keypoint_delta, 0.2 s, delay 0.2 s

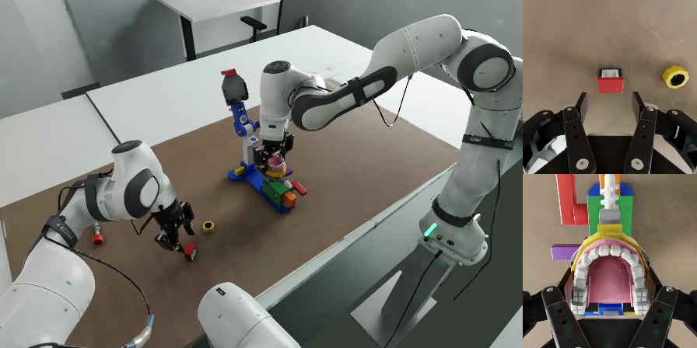R 40 722 770, 1 100 0, -81 1 -59, 72. L -217 790 521, 24 97 -9, 35 0 94, 58. Camera 868, 0 70 71, 100 0 0

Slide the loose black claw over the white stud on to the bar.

R496502504470501475534500522 L500500500502500504499500496
